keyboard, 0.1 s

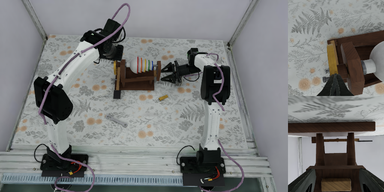R 125 889 633, -92 40 -1, 1 0 -100, 50. L -112 733 631, 9 85 52, 98 0 -17, 0. Camera 956, 3 87 49, 100 -3 0

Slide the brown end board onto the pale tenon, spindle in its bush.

R> f1 x6
